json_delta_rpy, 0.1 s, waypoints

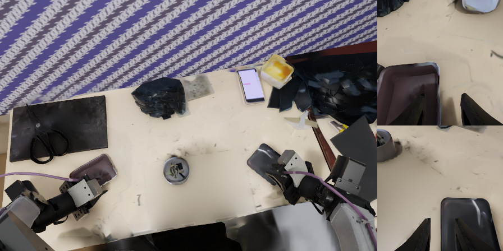R 264 -209 99, 55 61 -57, 75 -67 1, 22. L 237 274 51, 53 -62 -57, -83 -53 -19, 34. Camera 62 27 875, 40 -1 -92, -1 -100 0

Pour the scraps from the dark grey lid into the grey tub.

{"right": {"position": {"x": -0.2, "y": 0.5, "z": -0.5}, "rotation": {"roll": 0.0, "pitch": -0.5, "yaw": 0.1}, "grip": 0.26}, "left": {"position": {"x": 4.9, "y": 3.0, "z": 55.9}, "rotation": {"roll": 0.4, "pitch": -0.9, "yaw": 0.0}}}
